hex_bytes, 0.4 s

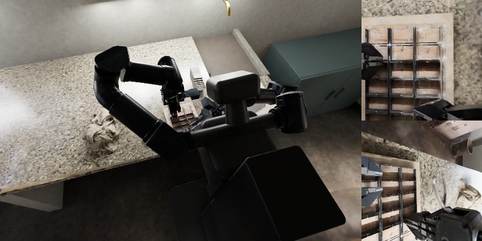R 74 870 505, -74 63 -23, -28 2 96, 19. L -35 864 563, 0 100 0, 29 0 -96, 4. Camera 904, 0 85 53, 100 0 0

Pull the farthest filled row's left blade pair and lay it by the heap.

8008008007F7800808D3F807805733800800800FFF
